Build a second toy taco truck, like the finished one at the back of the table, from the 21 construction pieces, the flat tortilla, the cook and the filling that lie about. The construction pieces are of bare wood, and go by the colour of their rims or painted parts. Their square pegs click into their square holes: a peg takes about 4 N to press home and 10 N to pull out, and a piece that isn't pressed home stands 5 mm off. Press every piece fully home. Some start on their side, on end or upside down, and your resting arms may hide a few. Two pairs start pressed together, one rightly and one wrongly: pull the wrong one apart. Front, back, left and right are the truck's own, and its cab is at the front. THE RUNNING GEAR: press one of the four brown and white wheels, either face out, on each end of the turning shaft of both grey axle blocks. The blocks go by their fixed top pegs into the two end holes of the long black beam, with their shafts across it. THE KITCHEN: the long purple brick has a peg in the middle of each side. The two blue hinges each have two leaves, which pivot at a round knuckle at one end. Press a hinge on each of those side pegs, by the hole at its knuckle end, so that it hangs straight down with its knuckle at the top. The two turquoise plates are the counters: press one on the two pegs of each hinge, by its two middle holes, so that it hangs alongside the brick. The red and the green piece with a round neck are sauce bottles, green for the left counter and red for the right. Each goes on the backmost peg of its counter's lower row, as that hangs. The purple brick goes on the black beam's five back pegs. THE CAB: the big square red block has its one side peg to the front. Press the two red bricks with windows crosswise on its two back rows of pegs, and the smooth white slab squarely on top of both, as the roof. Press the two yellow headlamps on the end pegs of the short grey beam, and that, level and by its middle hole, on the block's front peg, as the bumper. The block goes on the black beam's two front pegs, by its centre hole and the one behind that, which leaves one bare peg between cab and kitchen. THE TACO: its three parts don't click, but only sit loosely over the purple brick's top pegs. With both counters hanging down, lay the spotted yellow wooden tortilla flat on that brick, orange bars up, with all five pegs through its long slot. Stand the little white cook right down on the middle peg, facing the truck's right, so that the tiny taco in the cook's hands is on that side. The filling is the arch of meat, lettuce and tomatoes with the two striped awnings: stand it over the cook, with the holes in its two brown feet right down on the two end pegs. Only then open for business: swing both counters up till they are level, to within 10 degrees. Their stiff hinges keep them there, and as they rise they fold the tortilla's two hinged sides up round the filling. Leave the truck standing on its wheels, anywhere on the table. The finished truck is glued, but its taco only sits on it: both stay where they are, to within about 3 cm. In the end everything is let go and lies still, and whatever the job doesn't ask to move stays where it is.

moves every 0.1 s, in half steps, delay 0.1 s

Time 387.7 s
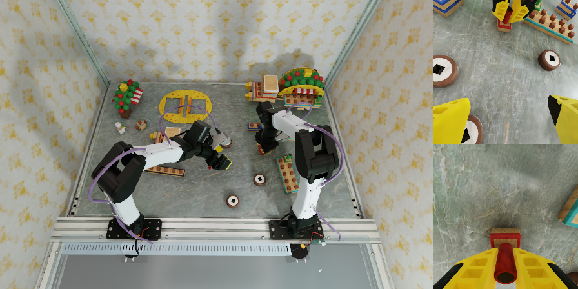C561 R555733374500600499544499410015 L512719358575566509540467415082

R500456500 L580514540537508500500
R502448495 L590512549543508499500
R503450492 L582506550542506495500
R515438500497512499490 L586506550546506496500
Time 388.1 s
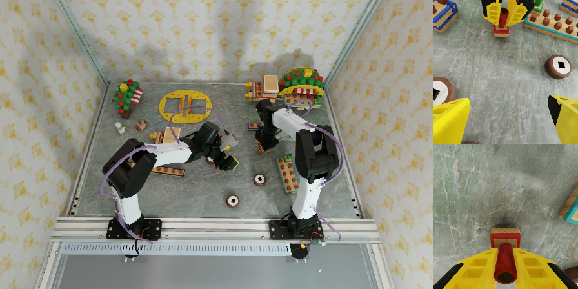C561 R555730375500600500544500410015 L520722361575565514536478409082

R530426509497524499490 L590506553548506495500
R531428513498526501490 L585504551543504495500
R548438517497532499490 L588506550546504496500
R563450515493538499490 L591506551548504495500
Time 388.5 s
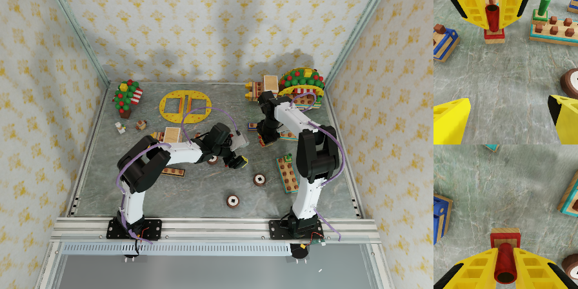C561 R556722379499600502537502407015 L530724366576562521532493405082

R557462513491532499490 L583504547543504495500
R562470517490534498490 L587508546543506495500
R564476518488536498490 L589508547548506495500
R556478515490532498490 L581506544543504495500
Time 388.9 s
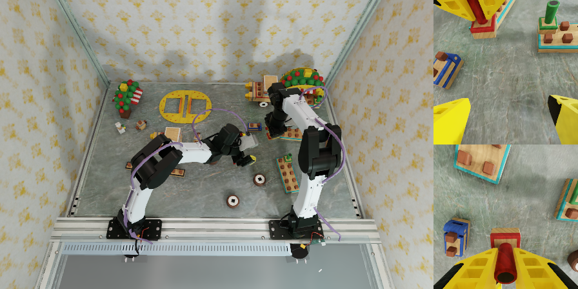C561 R563717385499600503521503402015 L541725371577557527527509404082

R562480519491534499490 L586510540544504497500
R564482518491536499490 L589510541546504496500
R559484516491532499490 L582508539542504495500
R551496509491530499490 L555510527531502496500
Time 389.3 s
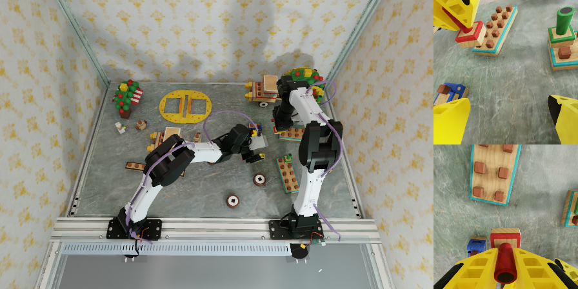C561 R571715392500600502505502400015 L552727376579551533523525406082

R541504500491526499490 L530508515520498496500
R538510501491526499490 L523502514516496496500
R542510506493526499490 L524504511511496495500
R536502502495522498490 L524506510509496496500
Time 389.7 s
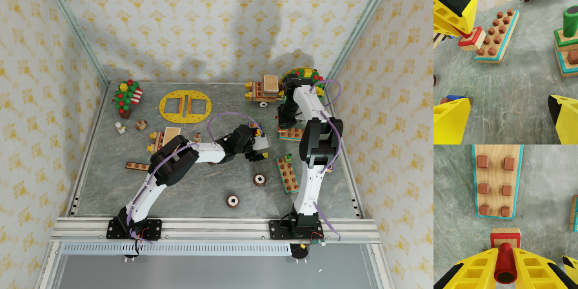C561 R576717394500600501493501400015 L554727378580549535521532408082

R528506495495514498490 L523506508509496496500
R520508491496510500490 L518508506507498497500
R518512492497506499490 L512506502
R518512492497506499490 L506500504
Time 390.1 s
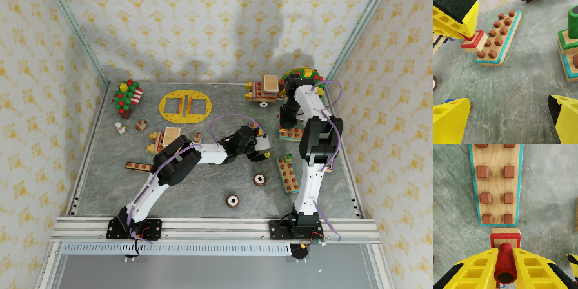C561 R578719395500600500487500401015 L557728378580547537522535409082

R517518493497504499490 L503494503
R518516497 L501494502
R518520497
R518522497
